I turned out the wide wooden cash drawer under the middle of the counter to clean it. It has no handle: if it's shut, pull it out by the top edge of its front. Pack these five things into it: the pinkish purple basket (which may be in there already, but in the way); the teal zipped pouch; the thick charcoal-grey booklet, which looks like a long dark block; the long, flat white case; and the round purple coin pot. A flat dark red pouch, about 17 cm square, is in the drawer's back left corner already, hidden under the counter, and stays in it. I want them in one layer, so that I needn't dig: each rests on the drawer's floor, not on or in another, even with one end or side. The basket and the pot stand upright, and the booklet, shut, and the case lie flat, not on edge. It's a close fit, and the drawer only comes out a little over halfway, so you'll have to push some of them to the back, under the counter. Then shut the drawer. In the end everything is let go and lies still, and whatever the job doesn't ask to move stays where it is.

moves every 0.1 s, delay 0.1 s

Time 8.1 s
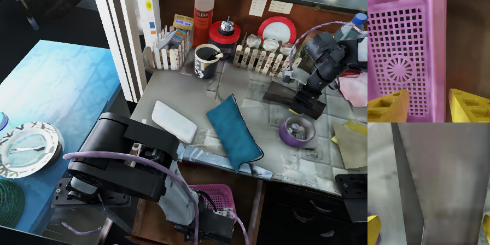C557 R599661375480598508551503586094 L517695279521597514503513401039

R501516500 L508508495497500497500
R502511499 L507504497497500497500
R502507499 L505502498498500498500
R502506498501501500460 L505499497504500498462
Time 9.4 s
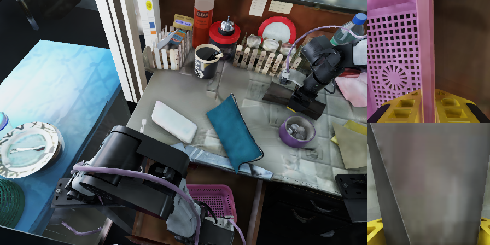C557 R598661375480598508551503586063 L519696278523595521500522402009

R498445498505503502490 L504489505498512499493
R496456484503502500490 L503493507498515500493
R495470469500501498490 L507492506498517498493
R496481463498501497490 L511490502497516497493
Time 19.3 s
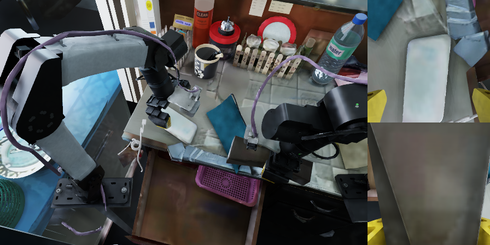C557 R550638302478597507533500595063 L494641349531595492451508413087

R470504474501502499490 L477495515488510502509
R471504475 L478495513488509502505
R471508476 L485499501489508501500
R473512476502501498490 L493504488489507501500
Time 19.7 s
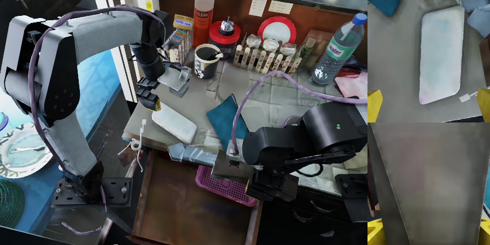C557 R540639293477597507532501595063 L488638359530595489448507415094

R475515477 L498506481489506501500
R475521479502500499490 L500507483489505501500
R475526482502501500490 L501506485490504501500
R473530484501501502490 L502506486491503500500
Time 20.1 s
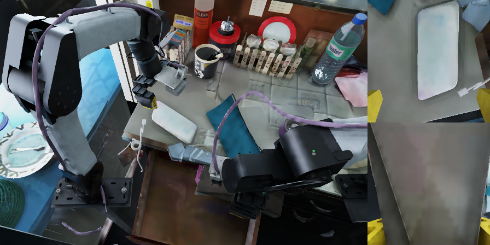C557 R533644286479598507531500595063 L487638357530595487445505416094

R478536489502501502490 L502506487491503500500
R485541493502501501490 L502506487491502500500
R491544496 L501506487491502500500
R495550501 L501506487492502500500
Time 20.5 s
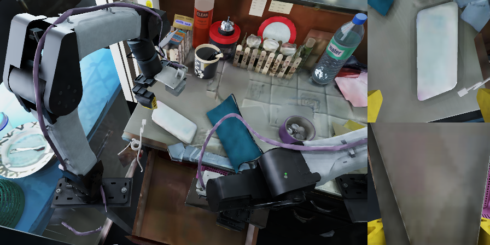C557 R527654282478597507531500595063 L487638357530594486445505417094

R498555505 L501506487492502501500
R498556507 L501506487491502501500
R496554509 L501506487492502501500
R495553510 L501506487492502501500
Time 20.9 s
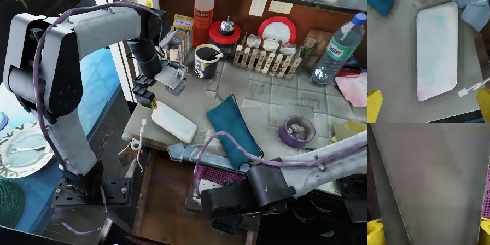C557 R528670283480598508532499595063 L487638357530594486445505417094

R495551511 L501506487492502501500
R495550509 L501506488492502501500
R496547507 L501506488492502501500
R497542504 L501506489492502500500
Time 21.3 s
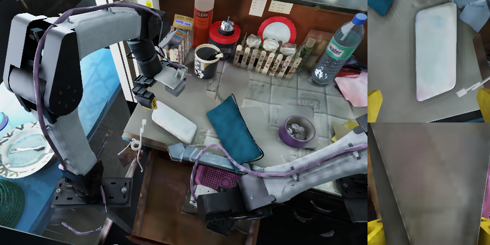C557 R525685284479597508533500594063 L487638357529594485445504417094

R499533503 L501505490493502500500
R503528503 L502504491494502500500
R505525503 L502504491494502500500
R507525504 L501504491494501500500
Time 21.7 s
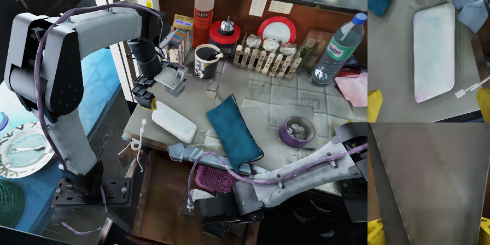C557 R524691283477597507533501594063 L487638356529594484445503417094

R509525505501499499490 L501504491494501500500
R510524505 L501504491494502500500
R509520504 L502504491494502500500
R509518505 L502504491494502500500
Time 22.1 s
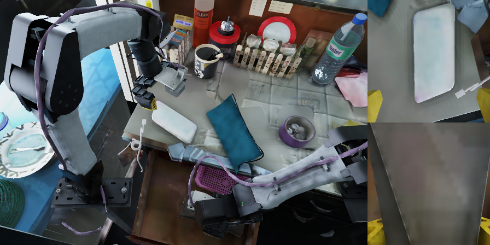C557 R524694283477597507533501594063 L487638356529594484445503417094

R510517507 L502504491494501500500
R512518508 L501504492494501500500
R513518507 L501504491494501500500
R512516507 L502504491494501500500
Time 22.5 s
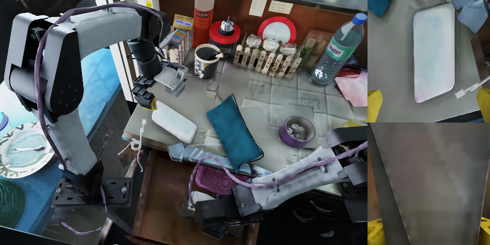C557 R525696284476597507532501595063 L487638356529594484445503417094

R510514507 L502505491494502500500
R509513507 L501505491494501500500
R510513506 L501505491494501500500
R510513506 L502504491494501500500
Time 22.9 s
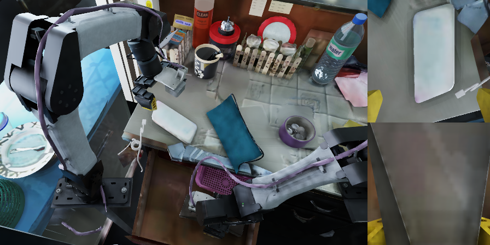C557 R525696284476597507532501595063 L487638356530594484445503417094

R511513506 L502505491494502500500
R511513506 L501505491494501500500
R511513506502499498490 L501505492494501500500
R511513506 L501505491494501500500
R511513506502499497490 L501505491494502500500
R510511506502499497490 L501505491494502500500
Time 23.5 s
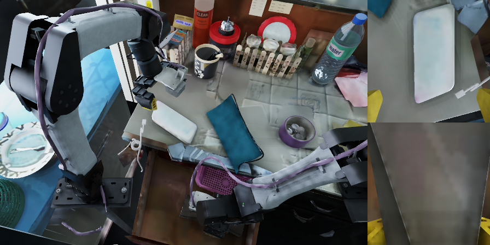C557 R525697284476597507532501595063 L487638356530594484445503417094

R509511506 L501505491494501500500
R509511505 L501505491494501501500
R509511506 L501505491494501501500
R509511506 L501505491494501501500
R509511505 L501505492494501501500
R509511506 L501505492494501501500
R509511506 L501504493495501500500
R509511506 L501502494496501500500
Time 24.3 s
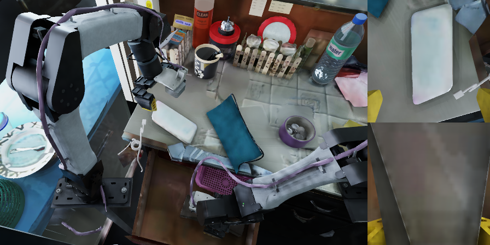C557 R525697284476597507532501595063 L487639356529594482444501417094

R509511506 L501501494496501500500
R509511506 L501501494496501500500
R509510505 L501501495496501500500
R507507505 L501501495497501499500
R503504503 L501502495497501499500
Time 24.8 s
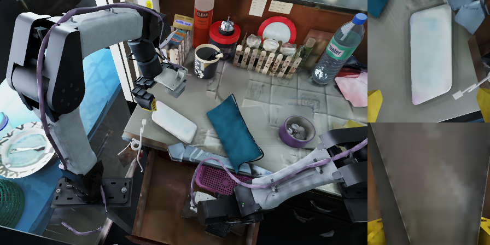C557 R527699285478597508531500595063 L487639356529594482444501417094

R501501502 L502502495497501500500
R500501502 L502502494497501500500
R500500502500500501518 L505515489497501502500
R500500502500500501518 L509529484498502504500
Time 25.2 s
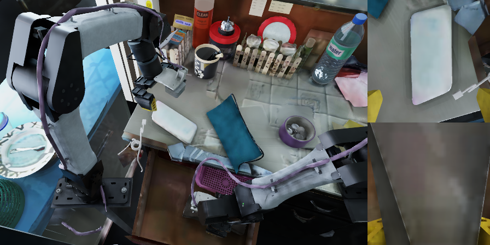C557 R527699285478597508531500595064 L487639356529594482444501417094

R501501502500500500516 L512541478499502507500
R509495500507500498500 L512547480501501508500
R515489497513500497500 L511547487503500509500
R519486497516501496500 L509543494504498508500
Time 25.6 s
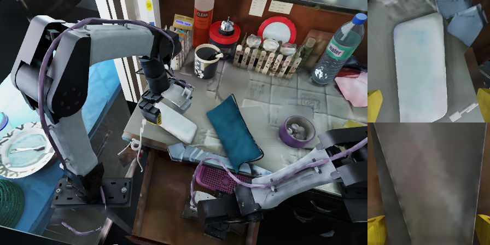C557 R527699286477597512531496595079 L492651348523595480441497420094

R517487496520501494500 L504542499503498506500
R512487501523502492500 L500542501502497504500
R506484510526503492500 L498536501502498503500
R507487517527503491500 L497530501
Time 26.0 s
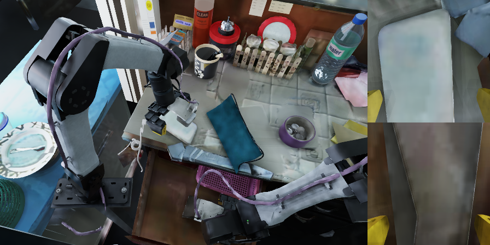C557 R527695284479592532529475592079 L494662348521596483442498419094

R520492526529503488500 L496525499500499503500
R528494532530503486500 L495521497499499503500
R528494535531503486494 L496515497
R527493538531502487494 L495512496
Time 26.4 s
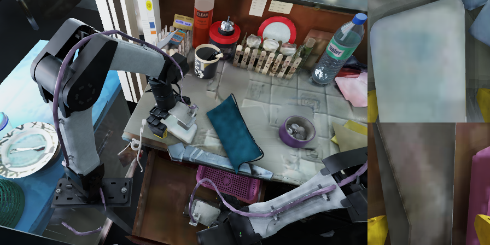C557 R529694290486583553528452583076 L494666349521596484442499419094

R527495545530503487483 L495510496499499503500
R528496550529504487486 L494509495498499503500
R529498549526503487483 L494509495498499503460
R530500548524502487489 L493509495498499503460
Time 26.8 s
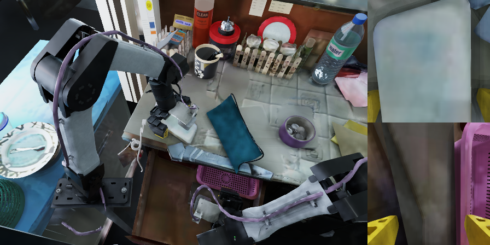C557 R534695301493571570525433570054 L495666349522596485442501419074

R525493543518501491489 L494509494498500503460
R519488537512500495494 L494508494498500504460
R516488532508500497500 L494508494498500503460
R509485527505500499500 L494508494498500503460
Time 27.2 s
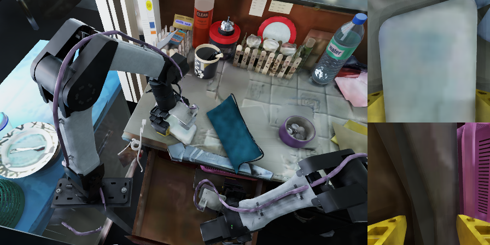C557 R540697310498564577521425563046 L495666349522596485442501419074

R497476504501499503500 L495498496499499502490
R489472483496498504500 L497488498
R485468467493498506500 L498479500501500501490
R487459452489499506500 L498468499
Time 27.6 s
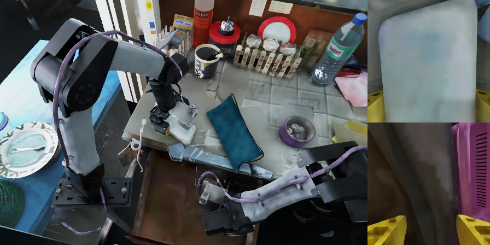C557 R538693309495567575523428566046 L494664349521596484442500419074

R492452442486500506500 L499460499
R508449453486502504500 L498462494
R522450468488504502500 L498468489500499501490
R533455482490505499500 L496475484499498502490
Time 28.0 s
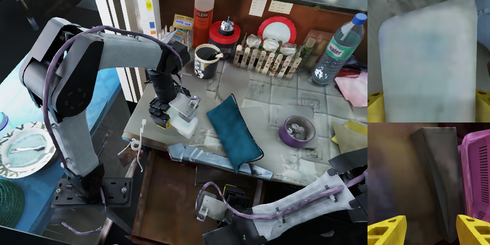C557 R535681295488574566526438574046 L495654350523596487442503419074

R537458488491505498500 L498483478498496502490
R537459489491504499500 L501488475499494502490
R533460487491504501500 L501493474499493502490
R532459493491504502500 L499499472498492502490
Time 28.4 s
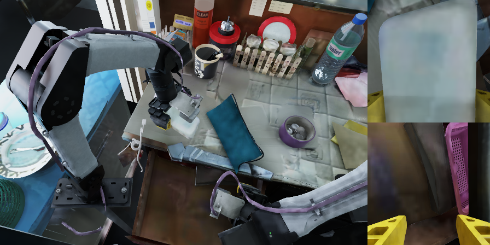C557 R544669293489580560530445578046 L496650344523596487444502417074

R534460500490505503500 L499502474498492502490
R536463505491505502500 L500502477499492502490
R536464510490504502500 L503501477500492501490
R535466513489504503500 L505501477501492501490
